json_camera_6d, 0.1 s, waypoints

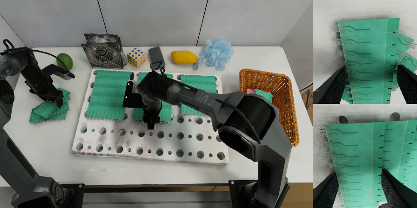R -15 30 738, 0 35 94, 6 -93 35, 60. L -411 -15 794, 0 58 82, 90 36 -26, 70. Camera 730, 0 -45 -89
{"right": {"position": [-0.015, 0.030, 0.738], "rotation": [-0.998, -0.060, 0.021, 0.063, -0.935, 0.350], "gripper": 0.060}, "left": {"position": [-0.411, -0.015, 0.794], "rotation": [0.441, -0.735, 0.515, 0.897, 0.359, -0.257], "gripper": 0.070}}

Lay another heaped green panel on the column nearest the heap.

{"right": {"position": [-0.012, 0.031, 0.740], "rotation": [-0.998, -0.062, 0.026, 0.068, -0.934, 0.351], "gripper": 0.055}, "left": {"position": [-0.411, -0.015, 0.795], "rotation": [0.441, -0.735, 0.515, 0.897, 0.362, -0.252], "gripper": 0.054}}
